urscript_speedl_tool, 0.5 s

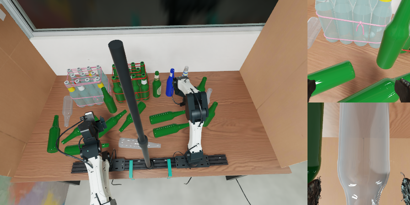R 301 841 572, 85 52 -1, -1 4 100, 81. L -359 796 400, -31 43 85, 94 1 34, 90. Camera 1008, -1 84 55, 100 1 0

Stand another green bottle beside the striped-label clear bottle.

speedl(in_tool([0.012, -0.023, -0.126, -0.08, 0.43, -0.04]), a=5) # right
rq_move(0) # right
speedl(in_tool([0.000, 0.000, 0.000, 0.00, 0.00, 0.00]), a=5) # left
rq_move(3) # left
